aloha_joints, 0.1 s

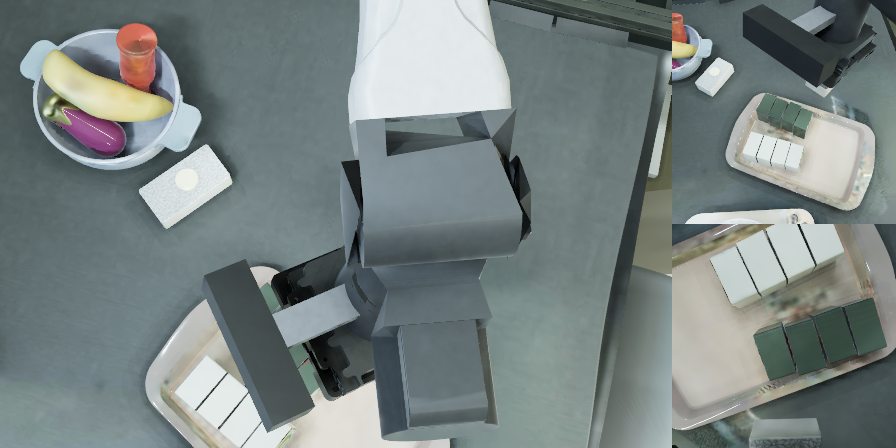R joints 6 116 96 -64 12 68, -138 -100 91, 16 16 -97, 66 -75 -2, 33. L joints -1 73 71 -41 -1 0, -38 136 231, -8 -73 -68, -99 11 0, 74. Camera -117 12 700, 7 -26 -96, -97 -26 0
[-0.010, 1.276, 1.231, -0.710, -0.010, -0.003, 1.00, 0.109, 2.030, 1.682, -1.124, 0.206, 1.189, 0.44]

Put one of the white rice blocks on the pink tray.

[-0.010, 1.276, 1.231, -0.710, -0.010, -0.003, 1.00, 0.084, 2.161, 1.833, -1.152, 0.177, 0.993, 0.00]
